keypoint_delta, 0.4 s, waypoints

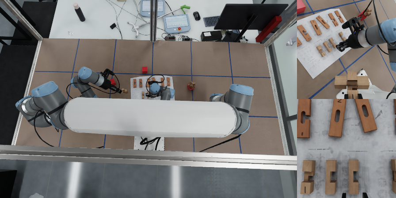R 30 1577 530, -3 99 11, 100 2 5, 29. L -226 1249 461, 59 80 -11, 65 -55 -52, 18. Camera 1635, -1 95 30, 100 1 0

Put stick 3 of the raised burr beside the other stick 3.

R486475504478493506468504500 L500500500488509509512490491
